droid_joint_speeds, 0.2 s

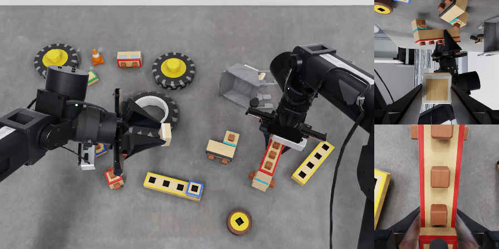R joints 13 123 95 -74 -8 -144, 346 -202 39, -23 9 -97, 41 91 -1, 31. L joints -19 85 55 -16 55 -140, 293 51 186, 11 -91 -41, 99 13 -2, 31. Camera -3 2 716, 51 0 -86, 1 -100 1

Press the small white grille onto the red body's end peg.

[0.02, -0.11, 0.19, -0.27, -0.03, 0.55, 1.00, -0.63, -0.07, 0.42, -0.46, -0.93, -0.49, 1.00]
